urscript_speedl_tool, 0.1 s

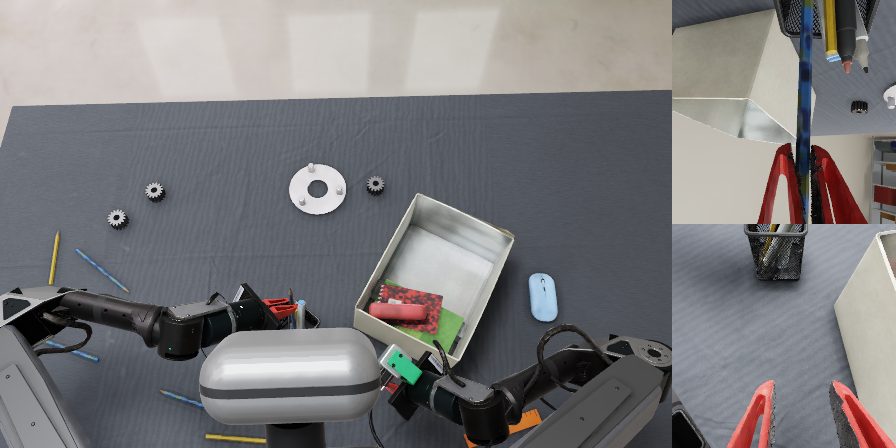R 96 1030 185, -50 76 41, 62 -1 79, 30. L -93 990 303, 62 68 39, -64 16 75, 6. Camera 1208, 0 90 43, 100 0 0

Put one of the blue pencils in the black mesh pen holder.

speedl(in_tool([0.000, 0.000, 0.000, 0.00, 0.00, 0.00]), a=5) # right
rq_move(169) # right
speedl(in_tool([0.046, 0.000, 0.038, 0.00, 0.00, 0.00]), a=5) # left
rq_move(255) # left
